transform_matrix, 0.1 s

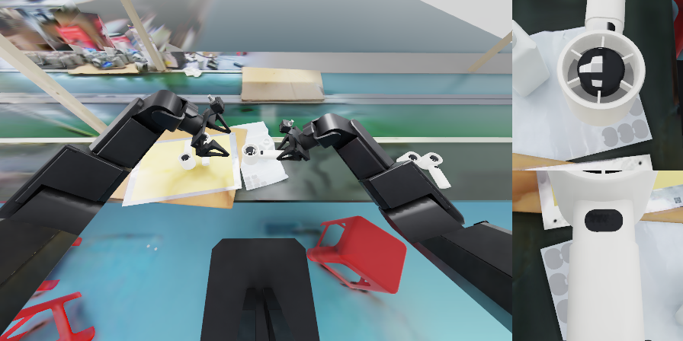R 516 -62 167, 3 69 -72, 100 -4 0, 32. L 517 113 230, 2 -71 -71, -100 -4 1, 92. Base. Camera 217 25 571, 50 -1 -87, -1 -100 1
right matrix: 0.024 0.999 0.027 0.516 0.719 -0.036 0.695 -0.062 0.695 0.003 -0.719 0.167; gripper: 0.032
left matrix: 0.029 -0.999 0.022 0.517 -0.708 -0.036 -0.705 0.113 0.706 0.005 -0.708 0.230; gripper: 0.092
base: 0.000 0.000 0.000

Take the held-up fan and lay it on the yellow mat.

right matrix: 0.005 1.000 -0.002 0.518 0.717 -0.002 0.697 -0.054 0.697 -0.005 -0.717 0.166; gripper: 0.000
left matrix: 0.012 -1.000 -0.010 0.516 -0.709 -0.002 -0.705 0.110 0.705 0.016 -0.709 0.229
